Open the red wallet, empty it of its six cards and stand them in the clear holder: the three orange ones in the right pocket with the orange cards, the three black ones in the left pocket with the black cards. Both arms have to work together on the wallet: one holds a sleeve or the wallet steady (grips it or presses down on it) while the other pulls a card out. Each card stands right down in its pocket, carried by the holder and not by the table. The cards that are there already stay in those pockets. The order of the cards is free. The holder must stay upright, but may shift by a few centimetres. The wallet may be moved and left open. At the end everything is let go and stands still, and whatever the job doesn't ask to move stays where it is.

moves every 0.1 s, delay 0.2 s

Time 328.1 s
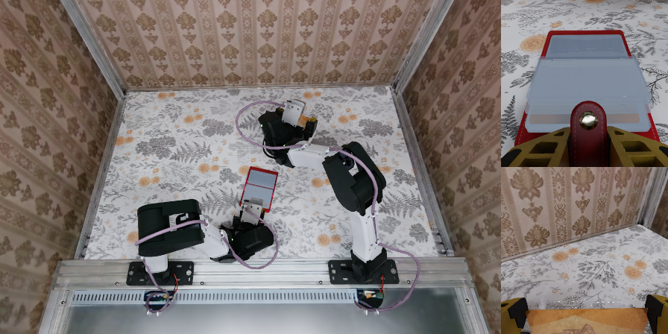C560 R535702417551521583586494449084 L495735347520541589597504476021

R501505500 L502500499499500497490
R501506500 L502500499499500497490
R502506500 L502499499499500497490
R501505501 L502500499499500497490
R502505501 L502500499499500497490
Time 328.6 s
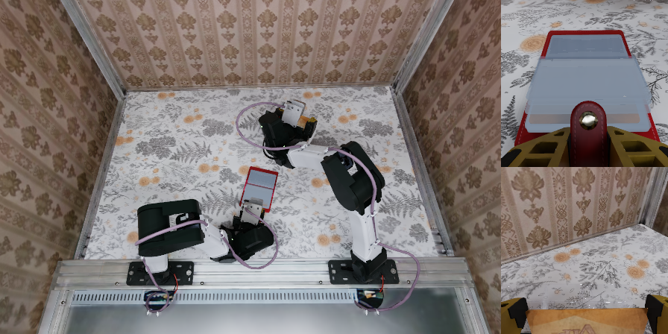C560 R535703417551521583586496449084 L495735347520541589597504476021

R502508500 L502499499499500497490
R501511500 L502500499499500497490
R500514499 L502500499499500497490
R500515499 L502500499499500497490
R500514498 L502499499499500497490
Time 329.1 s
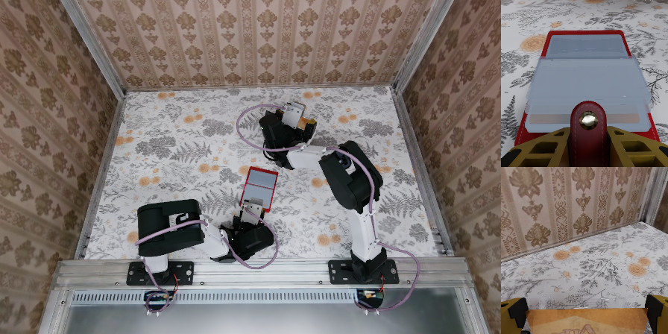C560 R535706418551521583585496448084 L495735347520541589597504476021

R500512498502499502500 L502500499499500497490
R499507499503499502500 L502500499499500497490
R499506498503499502500 L502500499499500497490
R498507499503499502500 L502500499499500497490
R498508498 L502499499499500497490
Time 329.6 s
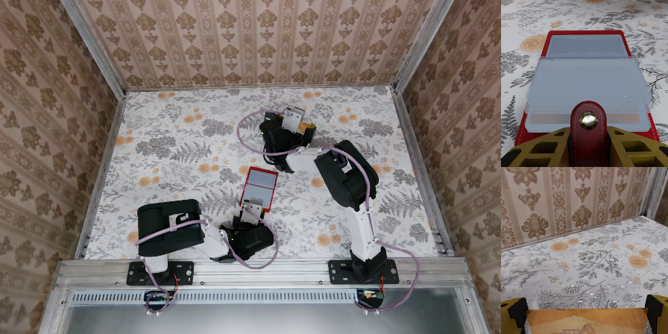C560 R536711417551521583586495448084 L495735347520541589597504476021

R497509498 L502499499499500497490
R497509497 L502500499499500497490
R498508497 L502500499499500497490
R499506497 L502499499499500497490
R499503498 L502500499499500497490
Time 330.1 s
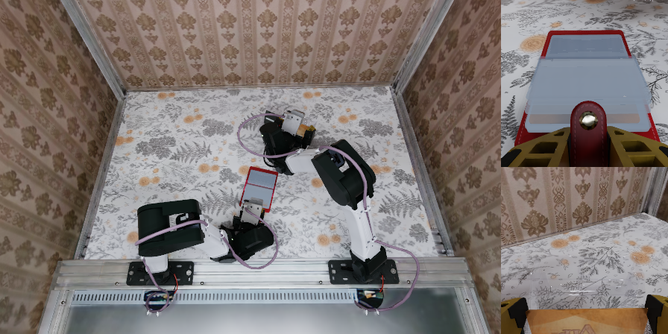C560 R536714417551521583586496448084 L495735347520541589597504476021

R499500498 L502500499499500497490
R499500498 L502500499499500497490
R499500498 L502499499499500497490
R499500498 L502499499499500497490
R499500498 L502500499499500497490
R499500498 L502500499499500497490
R499500498 L502500499499500497490
L502499499499500497490
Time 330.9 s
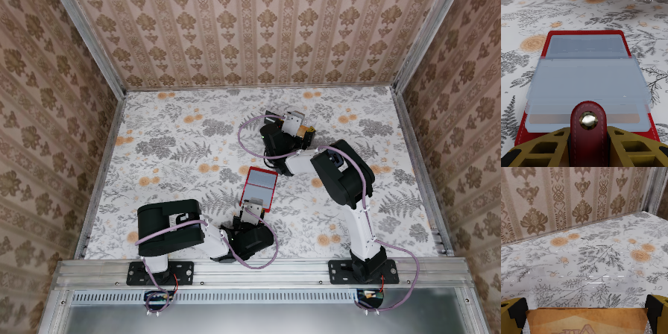C560 R536715417551521583586496448084 L495735347520541589597504476021

L502499499499500497490
L502500499499500497490
L502500499499500497490
L502500499499500497490
L502499499499500497490
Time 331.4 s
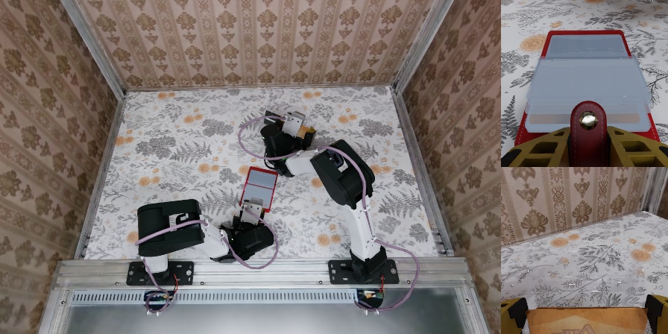C560 R536715417551520584586498448084 L495735347520541589597504476021

R499500499500500500514 L502499499499500497490
R500500499500500500511 L502500499499500497490
R500500500500501500507 L502500499499500497490
L502500499499500497490
L502499499499500497490
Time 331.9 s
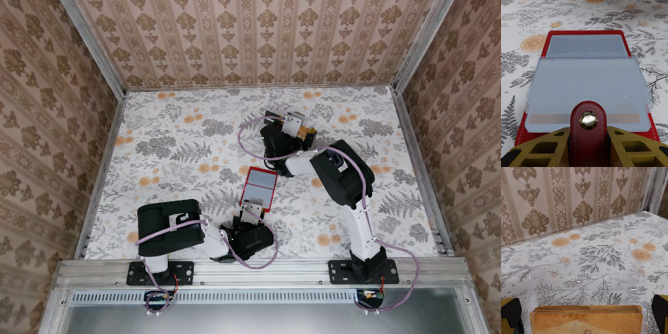C560 R536715416551520584586498449093 L495735347520541589597504476021

L502500499499500497490
L502500499499500497490
L502500499499500497490
R497497495 L502500499499500497490
R494494489 L502499499499500497490
R492491485 L502500499499500497490
R492488483 L502500499499500497490
R492481478 L502500499499500497490
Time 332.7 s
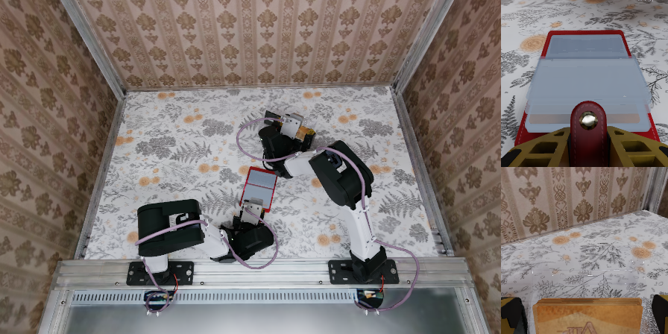C560 R534716415551520584586497449093 L495735347520541589597504476021

R493473474 L502499499499500497490
R492465471 L502499499499500497490
R492462470502502501500 L502500499499500497490
R499469478502503501500 L502500499499500497490
R505478487501503500500 L502499499499500497490
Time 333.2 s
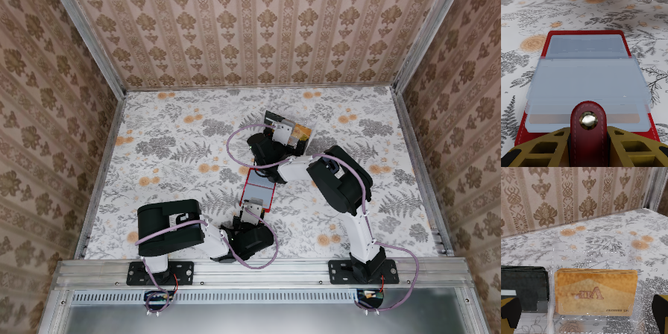C560 R527713407549521585587496450093 L495735347520541589597504476021

R509483494501503500500 L502500499499500497490
R509483497502503501500 L502499499499500497490
R507481498503502502500 L502499499499500497490
R507481499503502502500 L502499499499500497490
R507481499503502502500 L502500499499500497490
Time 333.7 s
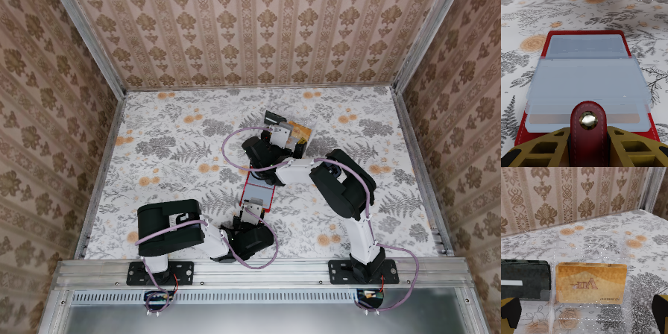C560 R525711403550521584586495450093 L495735347520541589597504476021

R507481499503502502500 L502499499499500497490
R507481499503502502500 L502500499499500497490
R507481499503502502500 L502500499499500497490
R507481499503502502500 L502500499499500497490
R507482499502502502500 L502499499499500497490
R505488499 L502499499499500497490
R503496499 L502500499499500497490
L502499499499500497490
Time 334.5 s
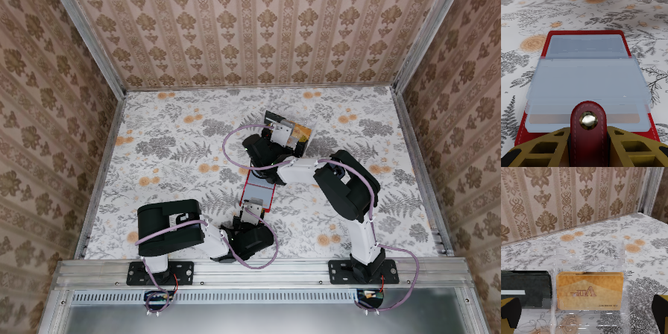C560 R526707403550520584586498449093 L495735347520541589597504476021

L502499499499500497490
L502500499499500497490
L502500499499500497490
R498501495496495504495 L502499499499500497490
R496502489492491508495 L502500499499500497490
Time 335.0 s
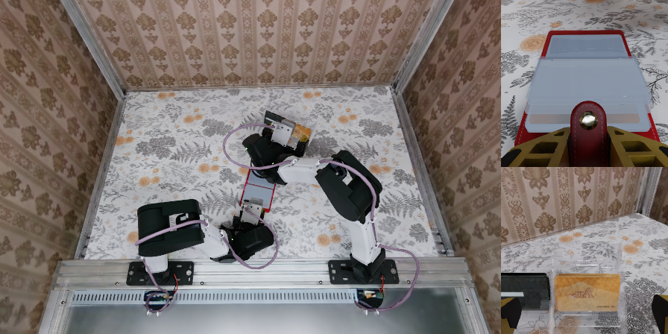C560 R526707402550520584586498449093 L495735347520541589597504476021

R494504484489486513490 L502500499499500497490
R492507482486483515490 L502500499499500497490
R490514481484482516490 L502500499499500497490
R487518481482481515490 L502499499499500497490
R486521480481480515490 L502499499499500497490
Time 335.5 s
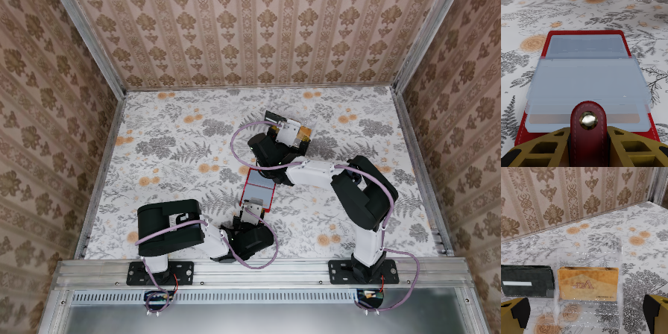C560 R527704398540531586590505457079 L495735347520541589597504476021

R486520479481480516490 L502500499499500497490
R486518478482480516491 L502500499499500497490
R487517479482480516494 L502499499499500497490
R486516478482480517500 L502500499499500497490
R485516477482479517500 L502500499499500497490
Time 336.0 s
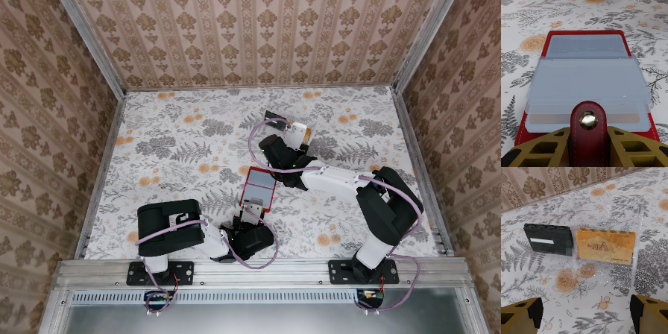C560 R524706391514551585595516474062 L495735347520541589597504476021

R483515476482479517500 L502500499499500497490
R482514476482479517500 L502499499499500497490
R481514475483478517500 L502499499499500497490
R482513474483478517500 L502499499499500497490
R482514473483478517500 L502499499499500497490
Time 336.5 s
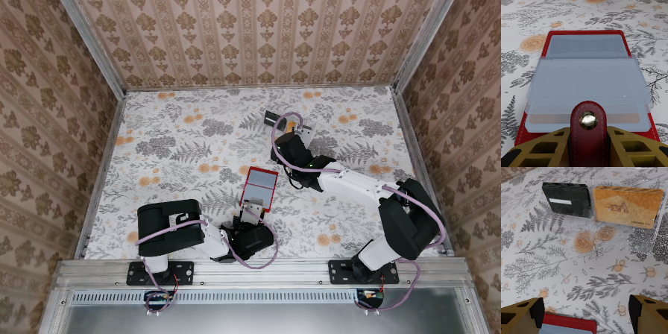C560 R522708384488566574594531488060 L495735347520541589597504476021

R481513473484477517500 L502500499499500497490
R480514472485477517500 L502500499499500497490
R480513471486477517500 L503499499499500497490
R480511471486476518500 L502499499499500497490
R480508471487476518500 L502500499499500497490
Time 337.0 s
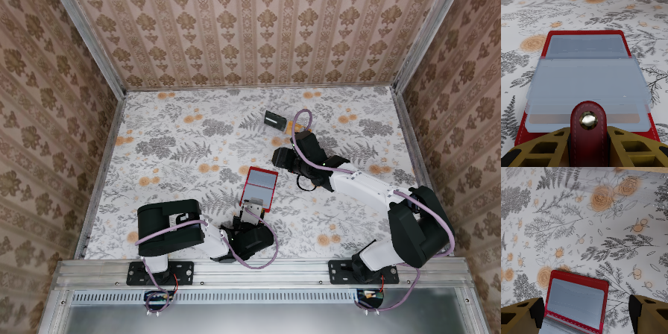C560 R520712377464574557588547496060 L495735347520541589597504476021

R480507471487476519500 L502500499499500497490
R480507470488476519500 L502499499499500497490
R481507469487476519500 L502499499499500497490
R481508469487476519500 L502500499499500497490
R482510470487476519500 L502500499499500497490
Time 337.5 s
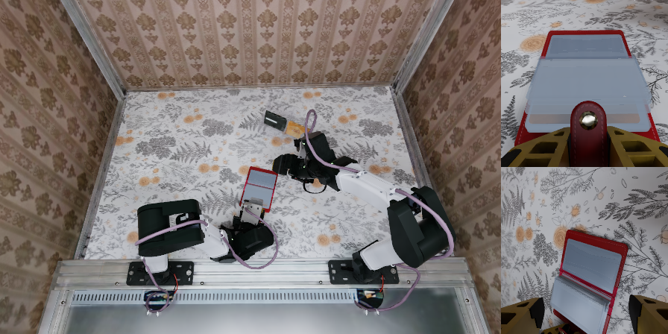C560 R517715369441573536578562502060 L495735347520541589597504476021

R483514468486476519500 L502500499499500497490
R484514467485476520500 L502500499499500497490
R484511468486477521500 L502499499499500497490
R485513469490481517500 L502500499499500497490
R487515470494486513500 L502500499499500497490
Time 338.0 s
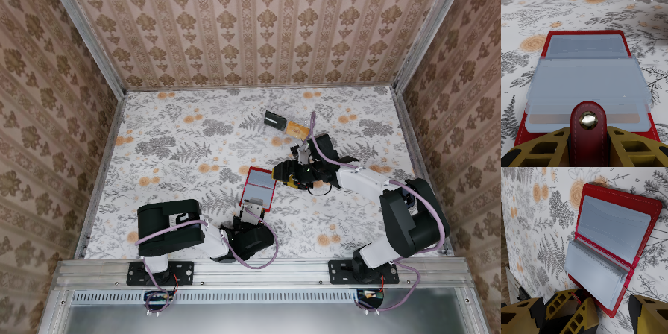C560 R514718362425564513565576504060 L495735347520541589597504476021

R489511476498490510500 L502500499499500497490
R488509486500492509500 L502500499499500497490
R485508492501492509500 L502500499499500497490
R485506493500493508500 L502499499499500497490
R487509492499493507500 L502499499499500497490
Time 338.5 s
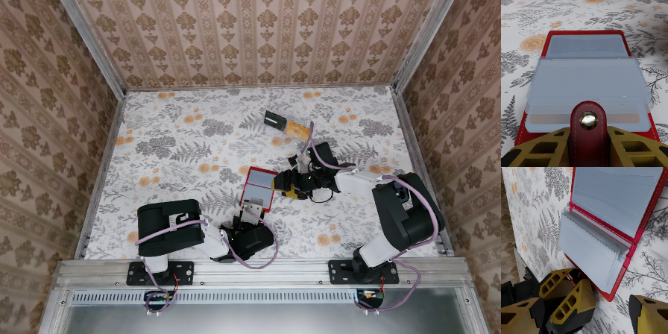C560 R513723356420560503560580504060 L495735347520541589597504476021

R487508491498494507500 L502499499499500497490
R488510491498494507500 L502500499499500497490
R489509490498494507500 L502500499499500497490
R490507491498494506500 L502499499499500497490
R490505491498494506500 L502499499499500497490
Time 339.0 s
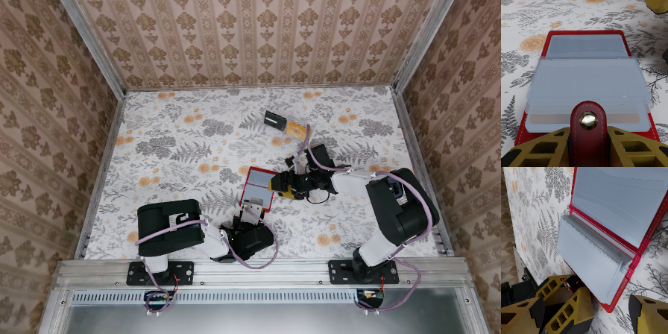C560 R511726356419559503559581506060 L495735347520541589597504476021

R490505491498494506500 L502500499499500497490
R490506491498495506500 L502500499499500497490
R491507491498495506500 L502499499499500497490
R491508491498495506500 L502499499499500497490
R492507491498494505500 L502500499499500497490
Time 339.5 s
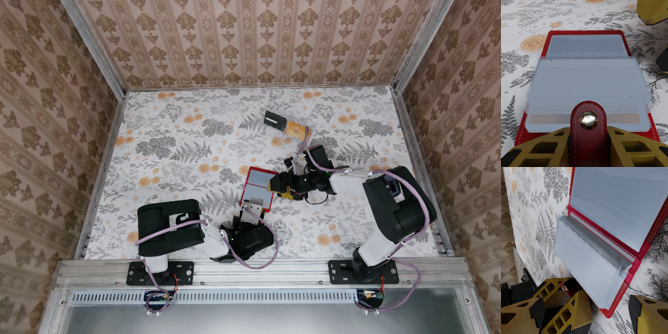C560 R510727356419558503558581506060 L495735347520541589597504476021

R492505490498494505500 L502499499499500497490
R493504490498494505500 L502499499499500497490
R493503490498494505500 L502500499499500497490
R493503491498494505500 L502499499499500497490
R493503491498494505500 L502499499499500497490
R493503491498494505500 L502500499499500497490
R493503491498494505500 L502500499499500497490
R493503491498494505500 L502499499499500497490
R493502491498495505500 L502500499499500497490
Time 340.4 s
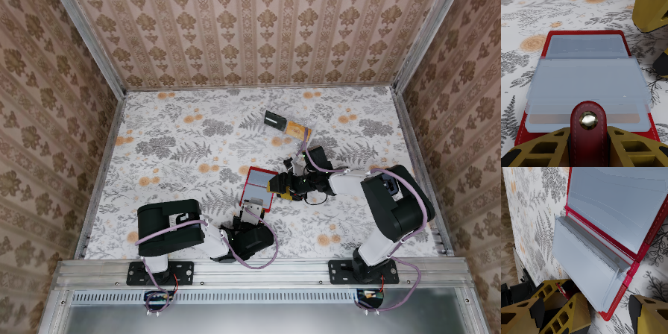C560 R510728356419558503558581506060 L495735347520541589597504476021

R494499493499496505500 L502500499499500497490
R497498495500497503500 L502499499499500497490
R498499496500498502500 L502499499499500497490
R499500496 L502499499499500497490
R499500496 L502500499499500497490
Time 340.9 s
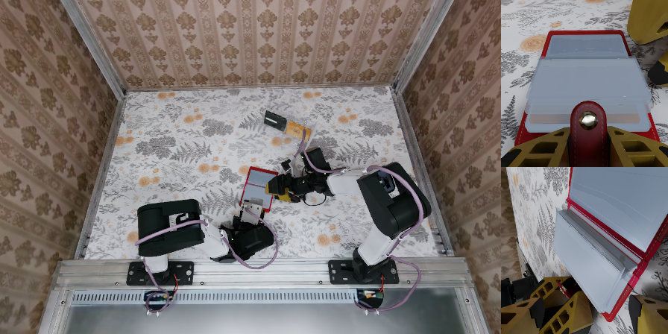C560 R508729355417556499555583506060 L495735347520541589597504476021

R499500496 L502499499499500497490
R499500497 L502499499499500497490
R499500496 L502500499499500497490
R499500497 L502500499499500497490
R500500497 L502499499499500497490
R500500497 L502500499499500497490
R500500498 L502499499499500497490
R500500498 L502499499499500497490
R500500498 L502500499499500497490
R500500498 L502500499499500497490
R500500498 L502499499499500497490
R500500498 L502500499499500497490
L502500499499500497490
L502499499499500497490
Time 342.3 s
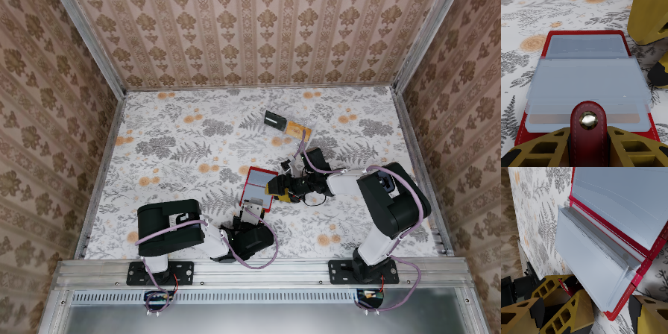C560 R508729354416555499555584506060 L495735347520541589597504476021

L502500499499500497490
L502499499499500497490
R498501500 L502500499499500497490
R495501501 L502499499499500497490
R493501502 L502499499499500497490
R492500503 L502500499499500497490
R492499505 L502499499499500497490
R492497507 L502499499499500497490
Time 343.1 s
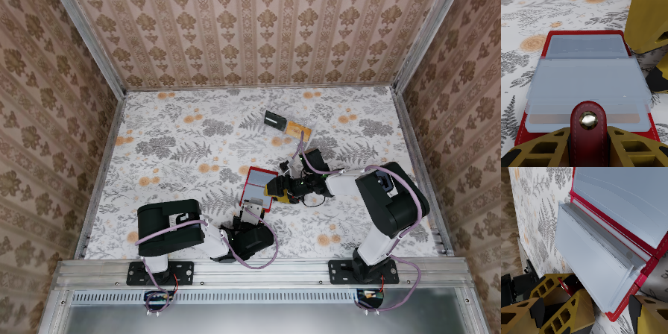C560 R507729353416554497554584507060 L495735347520541589597504476021

R492497508 L502499499499500497490
R491497509 L503499499499500497490
R493497510 L502499499499500497490
R495497510 L502499499499500497490
R497497510500503499500 L502500499499500497490
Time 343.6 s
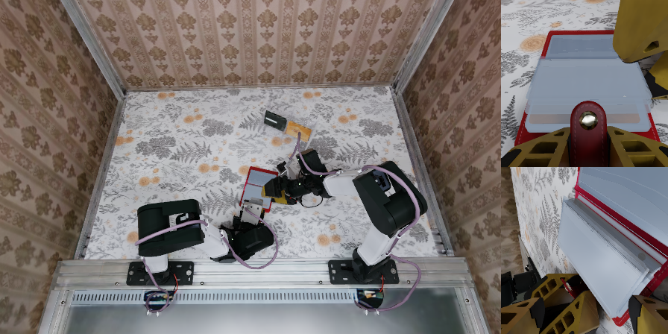C560 R505729352416554495553584508060 L495735347520541589597504476021

R497497510501503499500 L502500499499500497490
R497497510501503499500 L502499499499500497490
R497497511501503499500 L502499499499500497490
R497497511501503499500 L502499499499500497490
R497497510501503499500 L502499499499500497490
R497497510501503499500 L502500499499500497490
R497497510501503499500 L502499499499500497490
R497497510501503499500 L502499499499500497490
R497497511501503499500 L502500499499500497490
R497497510501503499500 L502500499499500497490
R498498508 L502499499499500497490
R499499505 L502499499499500497490
R499499505 L502500499499500497490
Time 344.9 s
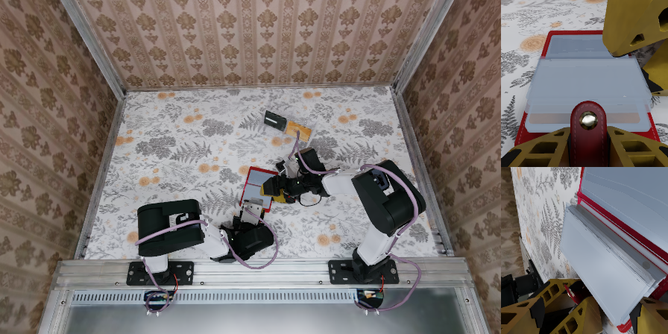C560 R504729353416554496553584507060 L495735347520541589597504476021

R499498505 L502500499499500497490
R499498505 L502500499499500497490
R499498505 L502500499499500497490
R499498505 L502499499499500497490
R499498505 L502499499499500497490
R499498504 L502500499499500497490
R499499503 L502500499499500497490
R499499502 L502500499499500497490
L502499499499500497490
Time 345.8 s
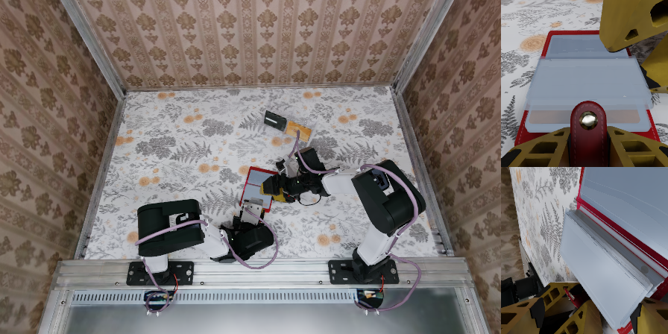C560 R504729354416554497554584507060 L495735347520541589597504476021

L502499499499500497490
L502499499499500497490
L502500499499500497490
L502500499499500497490
L502500499499500497490
L502500499499500497490
L502499499499500497490
R494496499 L502499499499500497490
R489492498 L502499499499500497490
R488487498500500501515 L502500499499500497490
R489481499500499501515 L502499499499500497490
R491478499501499502508 L502499499499500497490
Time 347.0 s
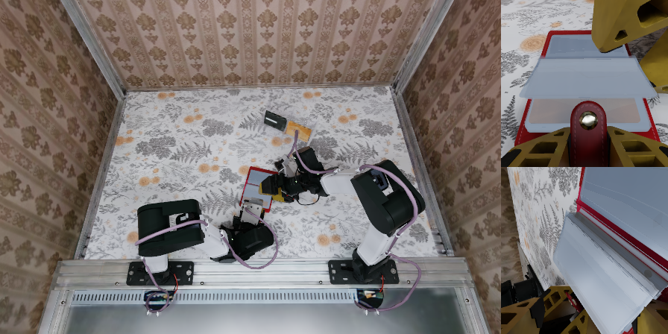C560 R502729355417555498555583506063 L495735347520541589597504476021

R492477498 L502499499499500497490
R493472502503498503510 L502499499499500497490
R494468506504498503510 L503499499499500497490
R495467510504498504506 L502499499499500497490
R497466512505498504500 L502499499499500497490
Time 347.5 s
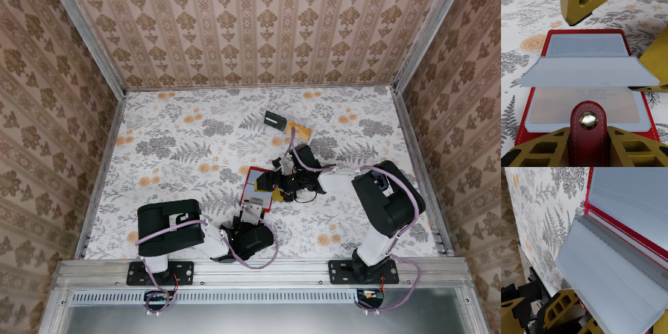C560 R501726355418557497557582502082 L495735347520541589597504476021

R501469523506498505500 L502499499499500497490
R504472533507497506500 L502499499499500497490
R504483537508496507500 L503499499499500497490
R505496540509496507500 L503499498
R504501533510496506500 L503499498
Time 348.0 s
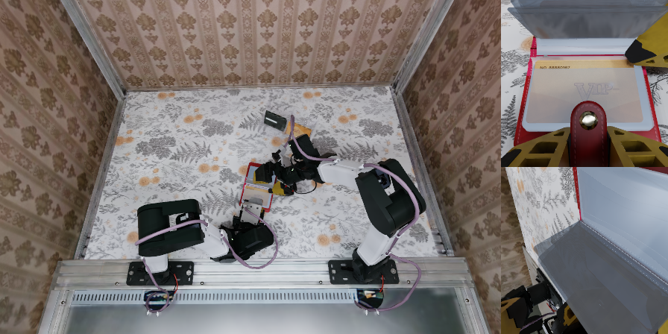C560 R501722360419559495559581498086 L494735347520541589597503477021

R505508516506496504500 L503499498
R506512506502496503500 L503499498
R506512505501497503500 L503499498
R504504503500499497508 L503499498
R502495499500501490508 L503499498
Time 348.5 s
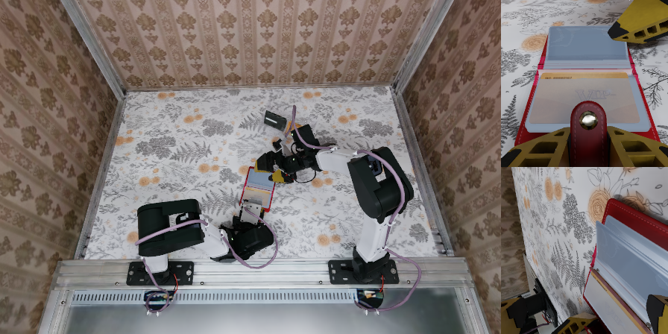C560 R502724371417556498556583505086 L494735347520541589597503477021

R500488495499503485505 L503499498
R502488490498505480500 L503499498
R504487485496507478500 L503499498
R506484486495508477500 L503499498
R509484488495509476500 L503499498
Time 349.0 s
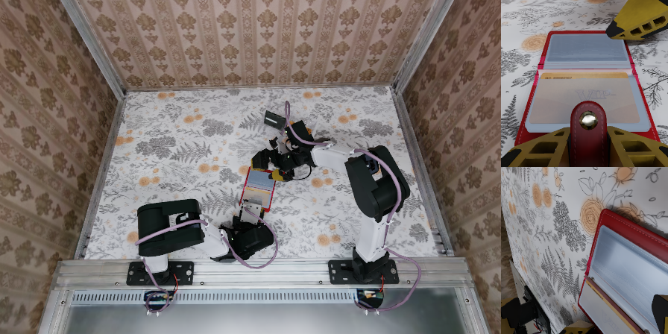C560 R500724372425566500566575504093 L494735347520541589597503477021

R511485487494510475500 L503499498
R513492485494510474500 L503499498
R514499484494511474500 L503499498
R515505484494511474500 L503499498
R516510485493511473500 L503499498
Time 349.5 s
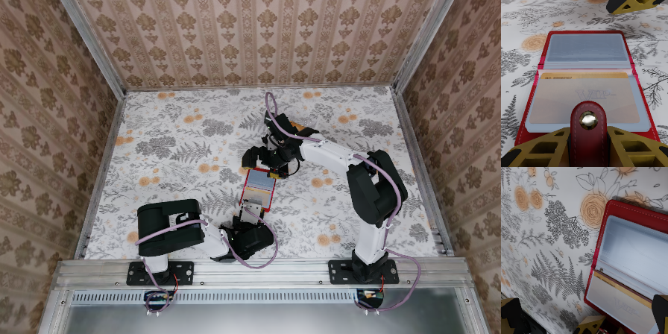C560 R496718370443582503582557498093 L494735347520541589597503477021

R517514486492511472500 L503499498
R518518486492511471500 L503499498
R520519485491511471500 L503499498
R520516485492510471500 L503499498
R520514485492510471500 L503499498
